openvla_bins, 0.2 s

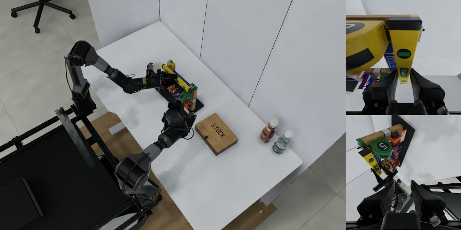R -18 -22 1294, -21 -33 92, -40 89 23, 39. L 7 -169 1384, 98 -15 10, 0 -53 -85, 28. Camera 1291, 0 -52 -85

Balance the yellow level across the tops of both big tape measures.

128 128 128 128 128 128 100 128 130 131 128 128 128 0
